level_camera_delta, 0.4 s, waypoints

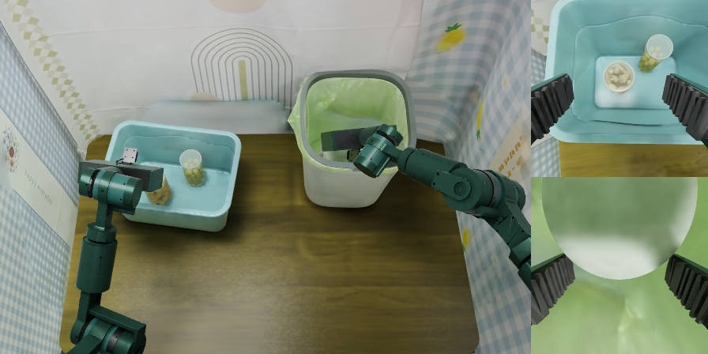R 190 1159 663, -18 87 46, -98 -11 -17, 80. L -289 1092 544, 5 86 51, 99 2 -13, 80. Camera 1333, 0 90 44, 100 0 0

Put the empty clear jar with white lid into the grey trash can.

R498424496495501499501 L500500500500500500499
